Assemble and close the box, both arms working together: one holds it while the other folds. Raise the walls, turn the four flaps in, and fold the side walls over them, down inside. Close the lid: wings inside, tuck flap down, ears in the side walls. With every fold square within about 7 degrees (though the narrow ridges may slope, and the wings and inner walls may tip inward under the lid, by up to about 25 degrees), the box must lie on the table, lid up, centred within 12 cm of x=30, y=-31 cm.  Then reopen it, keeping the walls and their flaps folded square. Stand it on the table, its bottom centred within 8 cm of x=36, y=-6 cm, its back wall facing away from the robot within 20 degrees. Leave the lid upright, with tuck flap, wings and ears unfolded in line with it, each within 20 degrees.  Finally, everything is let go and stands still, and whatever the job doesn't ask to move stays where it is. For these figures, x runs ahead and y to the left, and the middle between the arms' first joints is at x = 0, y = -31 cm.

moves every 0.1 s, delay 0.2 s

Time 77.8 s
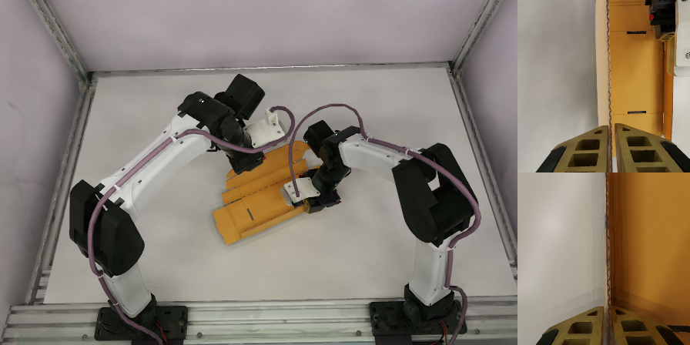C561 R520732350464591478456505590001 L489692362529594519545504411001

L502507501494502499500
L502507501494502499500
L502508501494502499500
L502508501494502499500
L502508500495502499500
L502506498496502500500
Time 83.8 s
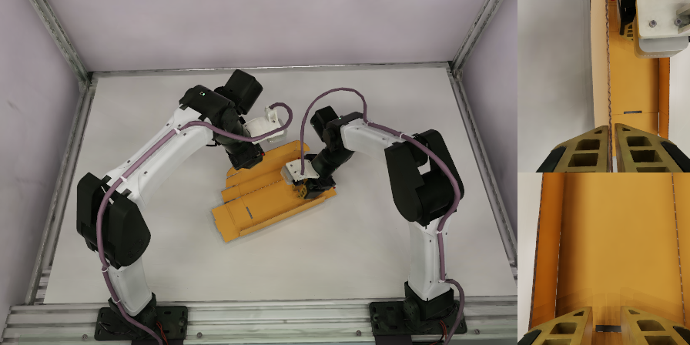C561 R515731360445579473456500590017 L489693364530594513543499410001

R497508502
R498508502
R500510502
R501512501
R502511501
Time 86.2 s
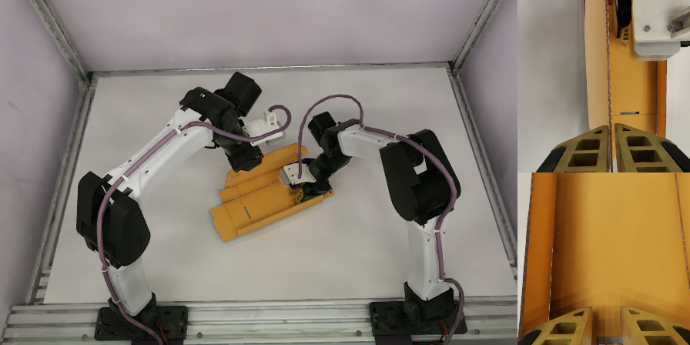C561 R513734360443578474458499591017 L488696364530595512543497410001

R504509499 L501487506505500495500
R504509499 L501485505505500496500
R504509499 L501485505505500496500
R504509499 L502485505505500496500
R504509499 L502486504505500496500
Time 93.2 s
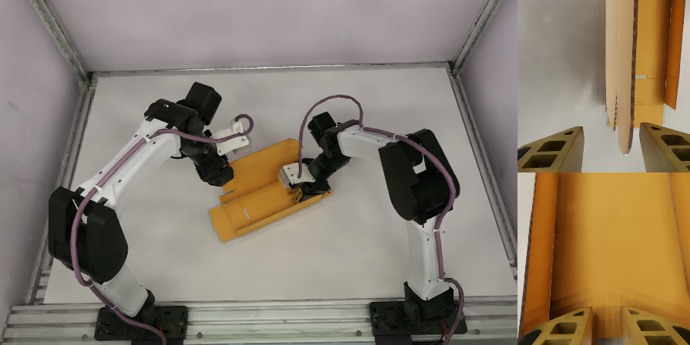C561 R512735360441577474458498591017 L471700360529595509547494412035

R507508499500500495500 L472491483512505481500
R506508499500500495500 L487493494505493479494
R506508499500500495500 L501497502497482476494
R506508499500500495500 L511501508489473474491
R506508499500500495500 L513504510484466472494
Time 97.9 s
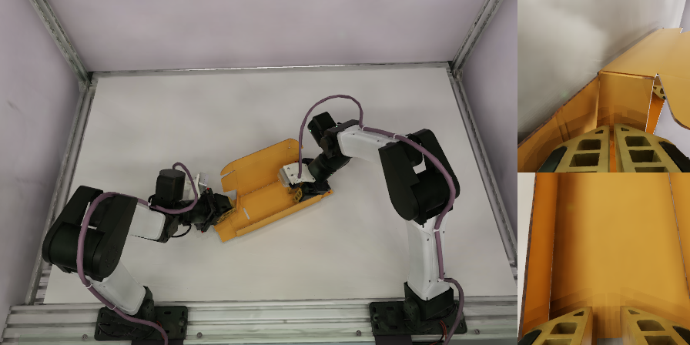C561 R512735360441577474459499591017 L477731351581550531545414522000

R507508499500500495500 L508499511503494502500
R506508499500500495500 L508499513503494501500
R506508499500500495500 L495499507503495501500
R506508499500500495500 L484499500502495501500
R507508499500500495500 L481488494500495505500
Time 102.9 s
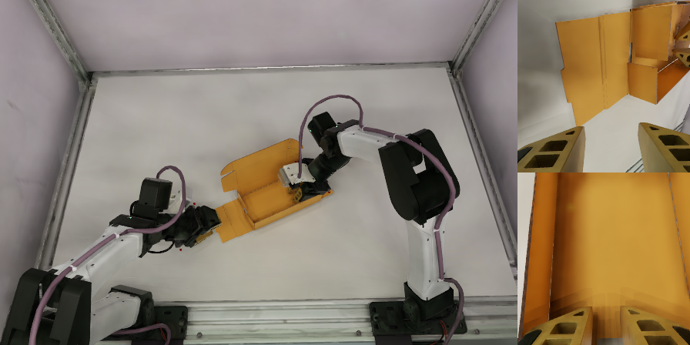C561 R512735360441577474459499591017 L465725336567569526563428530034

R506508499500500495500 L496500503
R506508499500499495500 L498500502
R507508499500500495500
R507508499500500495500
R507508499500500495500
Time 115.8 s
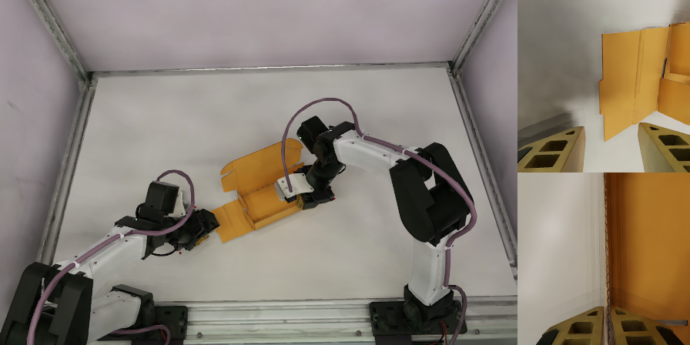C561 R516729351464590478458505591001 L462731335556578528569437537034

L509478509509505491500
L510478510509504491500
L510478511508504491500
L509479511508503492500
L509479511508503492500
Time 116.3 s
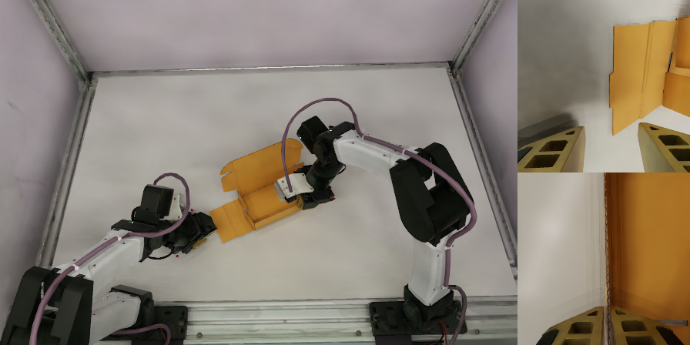C561 R516729351464590478458505591001 L461731334558577528568436536034

L509480511508503493500
L508483510507503494500
L506487509505502496500
L504490509504501497500
L502493507503500499500
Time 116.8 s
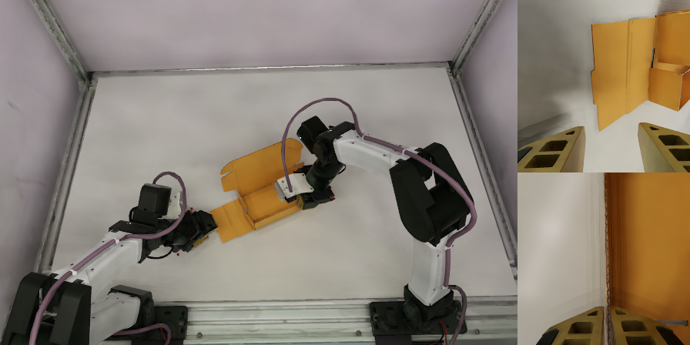C561 R516729351464590478458505591001 L463728335563572529565431532034

L501496505
hold
hold
hold
hold
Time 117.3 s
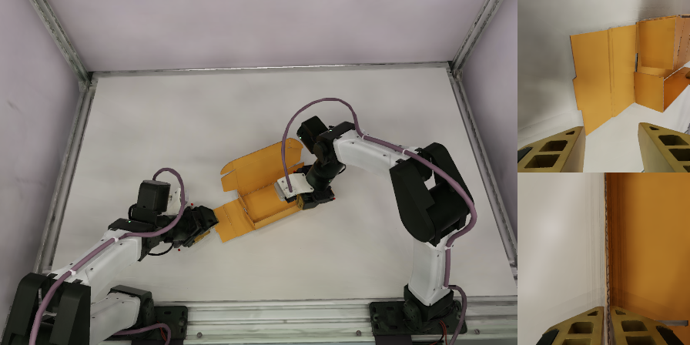C561 R516729351464590478458505591001 L464726337565570531564428529034

L499502499
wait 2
L499502499
hold
L499502500
R500494502493500497500 L498505501
R499487504486500494500 L497509502499500500500
R498482505480500492500 L498513502
R504482497476500490500 L499515501
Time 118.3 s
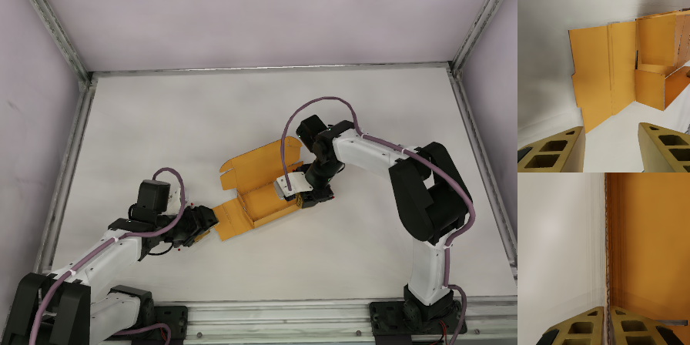C561 R515728353464590478458506591001 L463726337564570531564428529034

R510486486476500490500 L500513499
R514491479480500492500 L501512498
R515494476485500494500 L501513496
R513495479488500496500 L504513495
R510496484491499497500 L506512495497501500500
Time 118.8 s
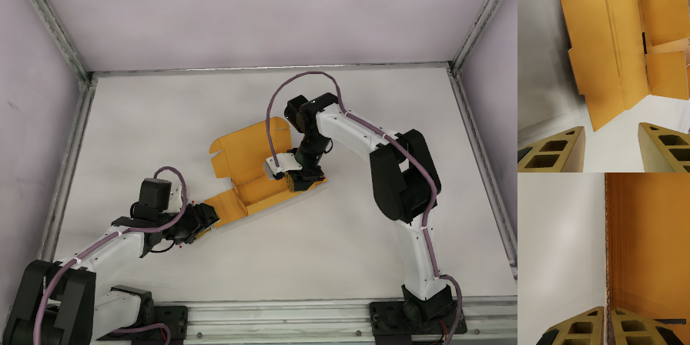C561 R512724358470589465460521589001 L464727340564569532563428528034

R509496486492500498500 L506511495497500500500
R507497488493500498500 L507510496496500500500
R505498491495500499500 L507510497497499501500
R503499493497499499500 L506510497496499501500
R502500496 L504508498
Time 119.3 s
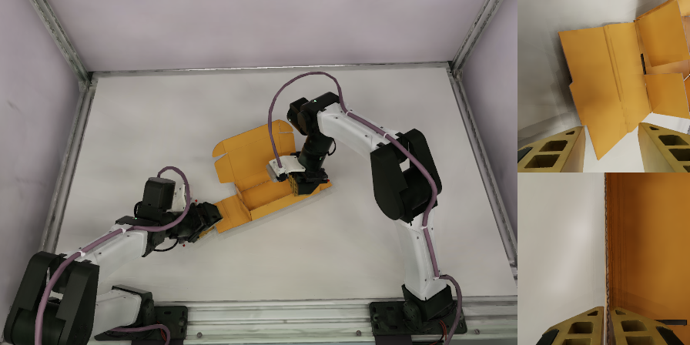C561 R514723355472587460461528588001 L466728340565569532563427528034

R501501498 L501508498
L501507498
L501506498
L501506497
L501505498
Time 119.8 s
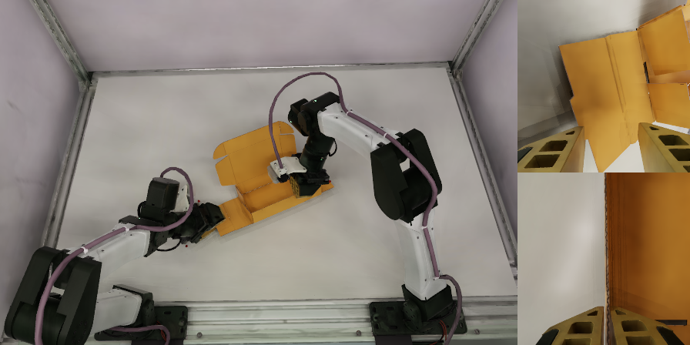C561 R515723354473586458460530587002 L467729340565569532563428529034

L500503498
L500503498
L500502498
L500502498
L500502498
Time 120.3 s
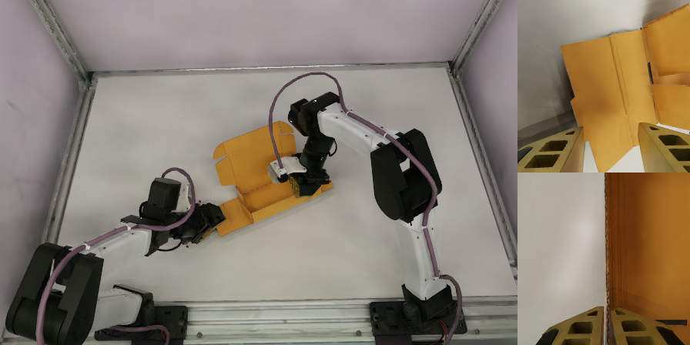C561 R515723354473586458460530587002 L467730340564570531563429530034

L499502498
L499502498
L499502498
L499501498
hold
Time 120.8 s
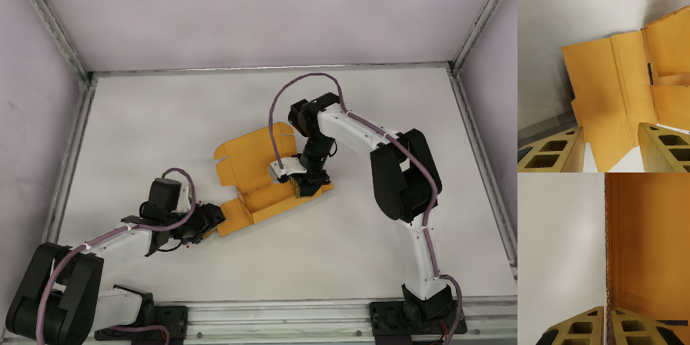C561 R515723354473586457460530587002 L467730340564570531563428530034

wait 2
L496502497
L492502495499500502500
L492502496
L494501497
L495501499
L496501499
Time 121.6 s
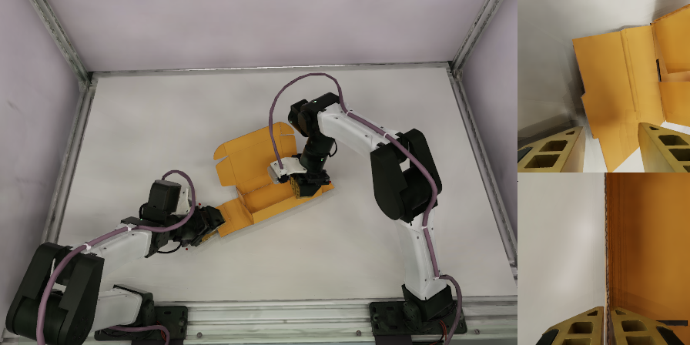C561 R515723354473586457460530587002 L467731339564571530564429531034

L497500499
L500500501
L503499502
L503499503
L505499505
L507498506
L508497507
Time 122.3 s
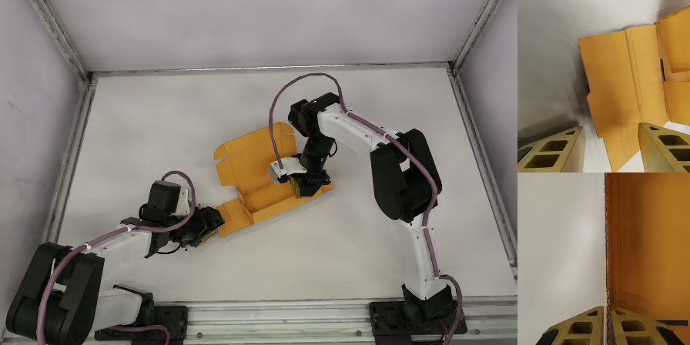C561 R515723354473586457460530587002 L466732339563571530564430531034

L505495509
L503495508
L502495508
L502496508
L502495508
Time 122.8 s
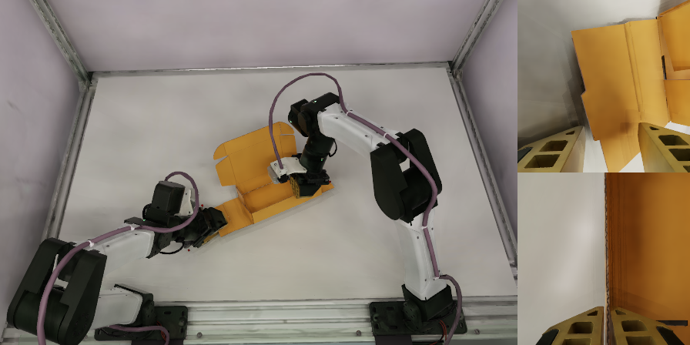C561 R515723354473586458460530587002 L468732338563572529565430531034

L502495507
L502496505
L501497503
L501498502
L501498501
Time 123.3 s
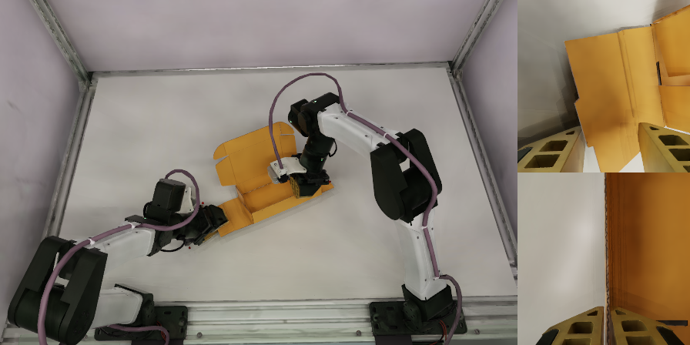C561 R515723354473586458460530587002 L468732340563572530565430531034

hold
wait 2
L502498501
L504496502
R501503498504500502500 L505494503502498501500
R501507496508500504500 L505494503504496502500
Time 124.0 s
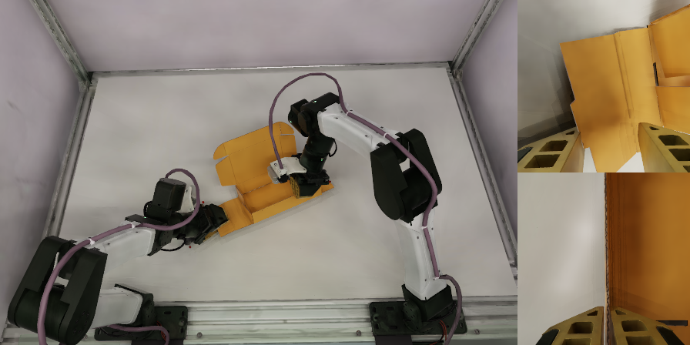C561 R515723354473586458460530587002 L468731340563571530565430531034

R502509495513500506500 L504494504506492506500
R501508497516501507500 L505491506510489508500
R502509497516501506500 L505490507512487511500
R501509499516501506500 L502492509511486513500
R499504502513502504500 L495497510508486511500
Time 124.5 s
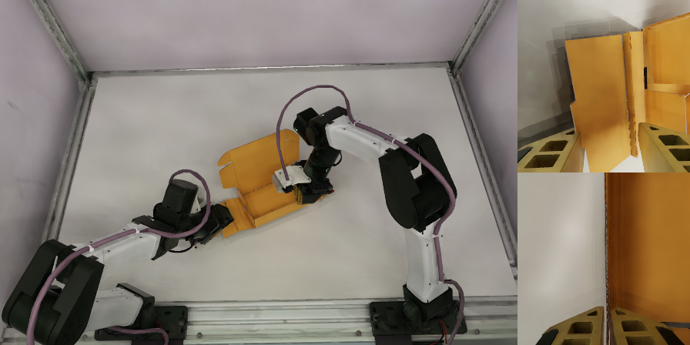C561 R516728352467589467458518589002 L472730341556575536569434531034

R498500503509502502500 L492497512507485515494
R498500503505501500500 L493497512507485519494
R498500503504501499500 L495499510506486523494
R499500503504501499500 L490505508505485526500
R499500502504501499500 L483510505503485530495
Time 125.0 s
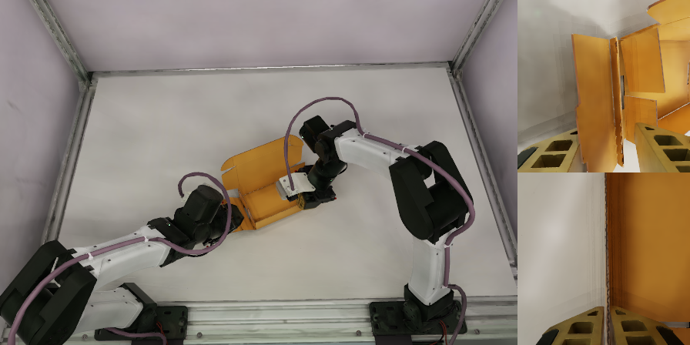C561 R517729351462589476458507591001 L476727343541577549575441530028

R499500502504500499500 L481510504503486532500
R499500503503500499500 L480507503503488532495
R499499502 L477506502504489531500
L474506500503491531495
L473506499502492531500
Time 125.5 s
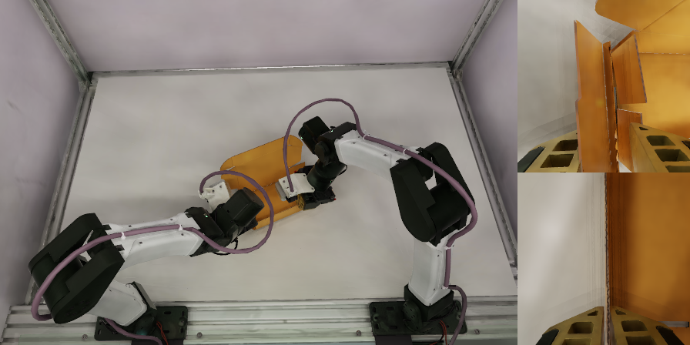C561 R517729351463590477459506591001 L479728345512582556586463536021

L474504498500494531494
L474502497500495531500
R502499501 L474501496499496525500
L473502495499497519500
L473502495499497514500
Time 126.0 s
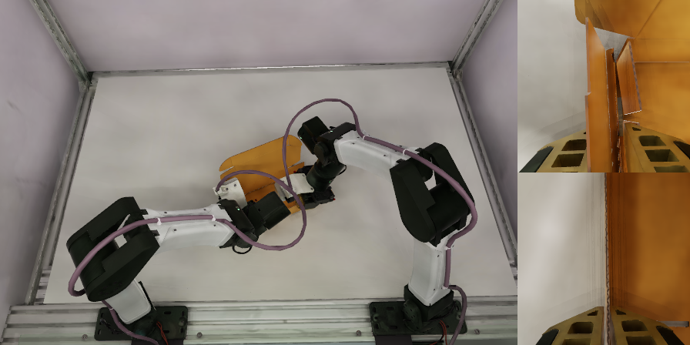C561 R516729351463590478459505591002 L479729347490581558590483540013

L476502495499498512500
L479502496500498511500
L479502496500498511500
L482502496499498510500
L486503496499499507500
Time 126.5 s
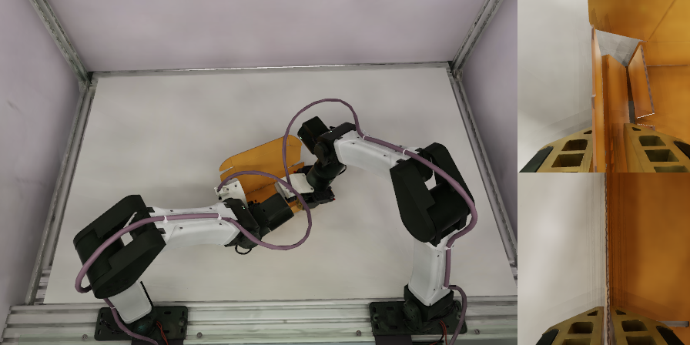C561 R516729351463590478459505591002 L477729346481580558591492541013

L491502497499500505500
L495501498
L497502499
L498502499
L499502499
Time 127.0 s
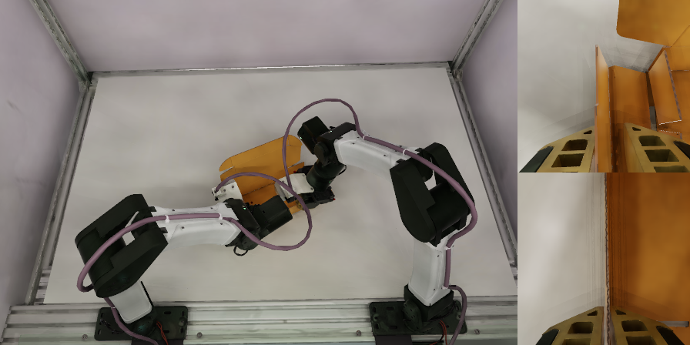C561 R516729351463590478459505591002 L473729346475578557591498542013

L499502499
hold
hold
hold
hold
hold
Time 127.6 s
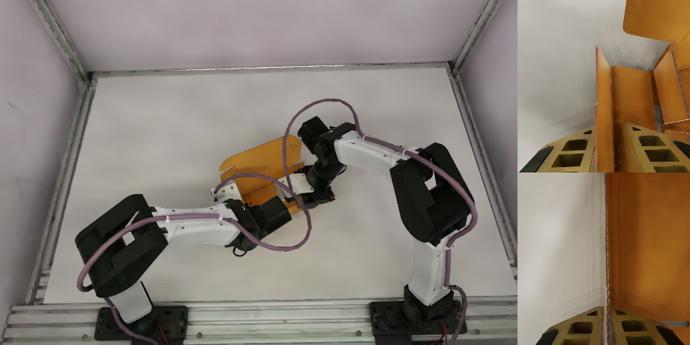C561 R516729351463590478459505591002 L472729345474578557591499542013

L502493499500499500500
L502486497500499501500
L503482498
L507478500
L508481501
L506484501
L505487501501499498495
L506487502502499498495
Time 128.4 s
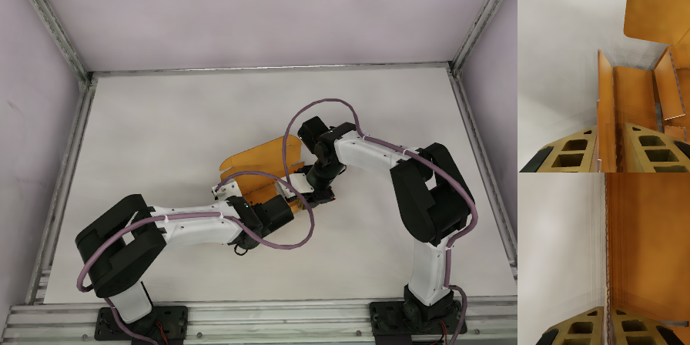C561 R516729351463590479459505591002 L472727345472578555590503543013

L507487502502500497495
L507488502502500497495
L505490501502500498500
L503493501
L502494501
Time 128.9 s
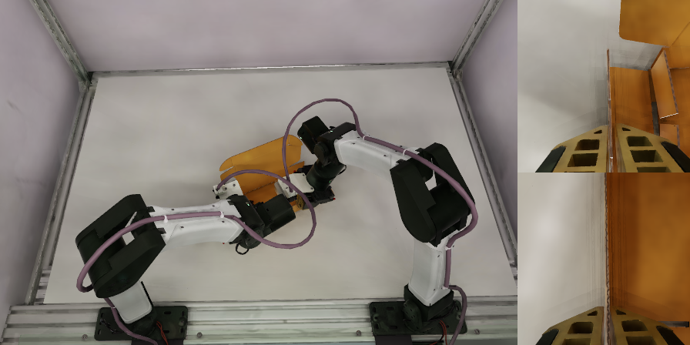C561 R516729351463590479459504591002 L473726345471578555590503543001

L501496500
L500497500
hold
hold
hold
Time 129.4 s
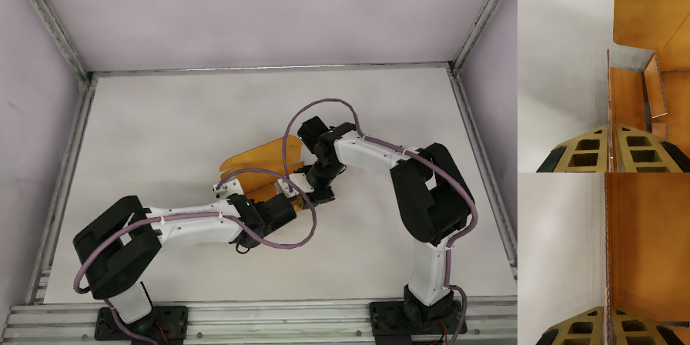C561 R516729351463590479458504591002 L474724345473578556590500543001

R500500500500500500525
R500500500500500500525
R499500499499500500517
R498499498
R497499498
R498499499 L501501502
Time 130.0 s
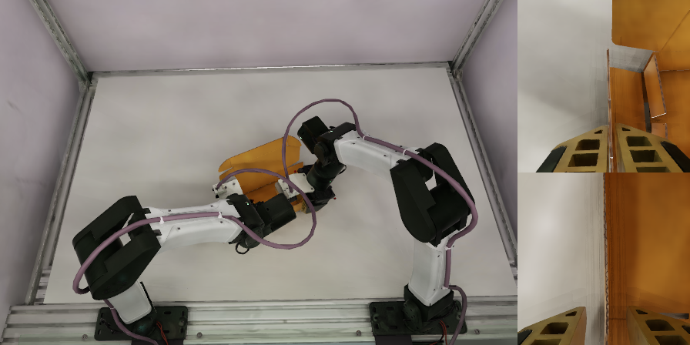C561 R517730352464591480459504591026 L473724345472578556590502543001

R502487501499500505500
R507475504500500509500
R510468504499500510500
R511464505498500510500
R502474509496498511495
R493485513493497513495
R486497518491497514494
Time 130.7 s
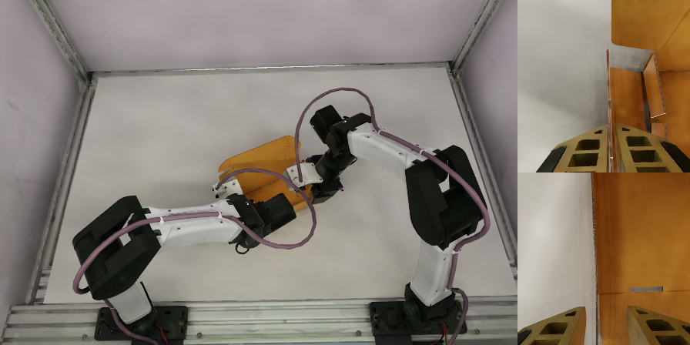C561 R520723355458589483461500592026 L473724345472578556590502543001

R484511520488498513494
R488517510488498509494
R494514500489498506494
R497508493492498504500
R495514492493498503500
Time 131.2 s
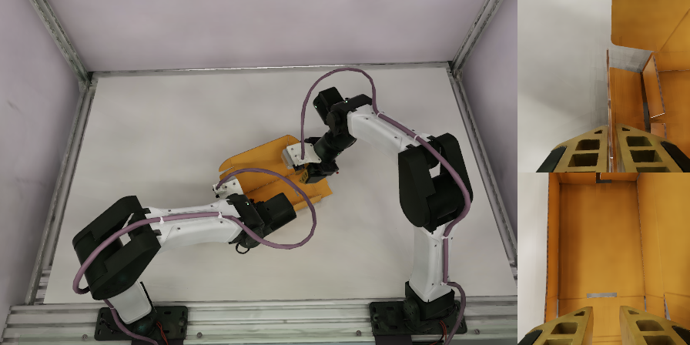C561 R516719365447582480460496592015 L474723345473578556590501543001

R494522492493499502500
R492528491493499502500
R493527492494499502500
R493528492494499502500
R492526492494499502500
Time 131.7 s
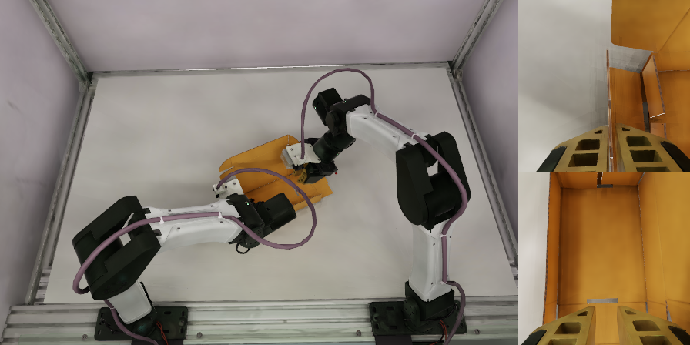C561 R515720365445581478459497591013 L474723345473578557590500543001

R491527492494499502500
R491528491494500502500
R491527490494500502500
R491526490494500501500
R491524492494500502500
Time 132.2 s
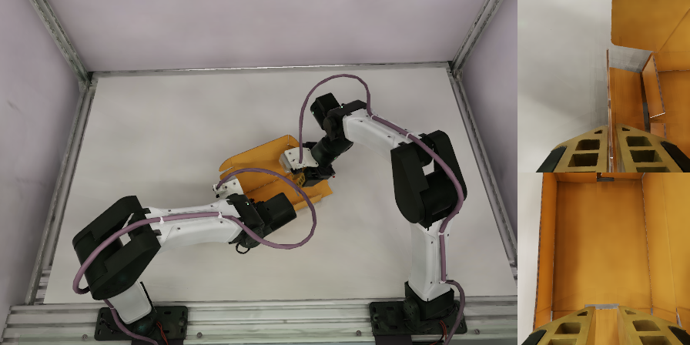C561 R514724365445581478459497591013 L474723345473578557590500543001

R493522492494500501500
R495521492494500501500
R495519491494499501500
R496519491494499501500
R496519490494499501500
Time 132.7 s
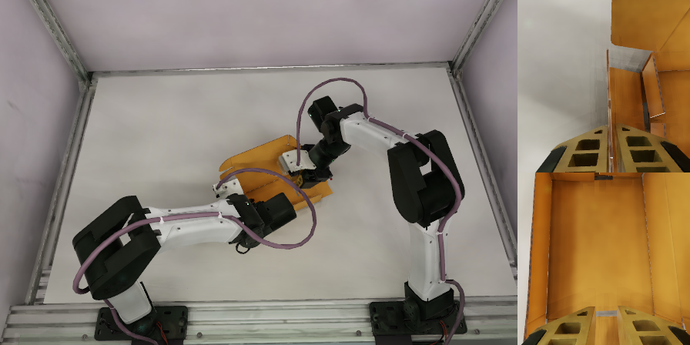C561 R513726365445581479459496591013 L474723345473578557590500543001

R496519491494499501500
R497516491495499501500
R497509495497500501500
R498501499
R498498501
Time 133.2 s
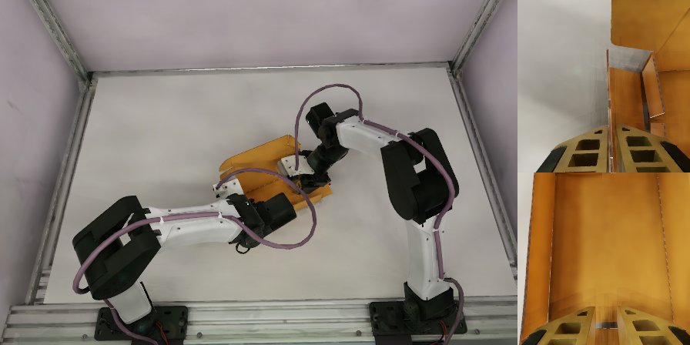C561 R512731363445580474459501591013 L474723345473578557590500543001

hold
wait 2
R499503500500500499500
R498507500501500497500
R498510501502499496500
R498513501502499495500
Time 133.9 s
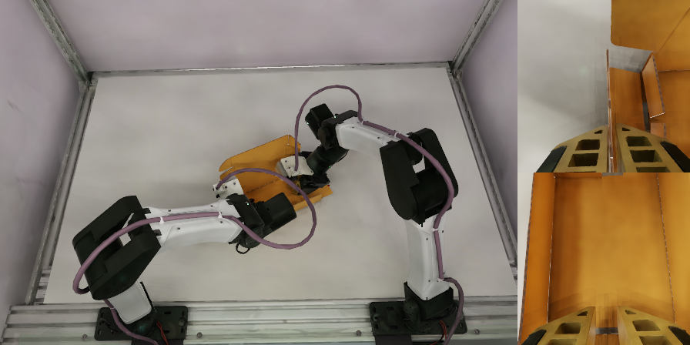C561 R511731362444579474459501591013 L474723345473578557590500543001

R501514502502500495500
R503514503502500495500
R505513504502501495500
R505514503501500495500
R506515502501500495500
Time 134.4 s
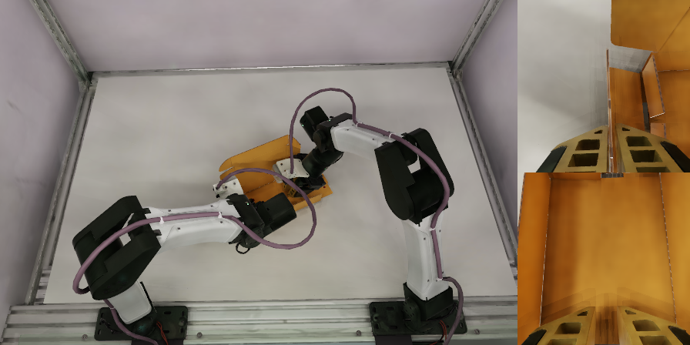C561 R509733362445579474458500591013 L474723345473578557590500543001

R506513501501500496500
R505510502502500496500
R505509502502500496500
R505509501502500496500
R506510501502500496500
R505509501502500496500
R506509501501500496500
R506509500501500496500
R506509500501500496500
R506509501501500496500
R506508500501500496500
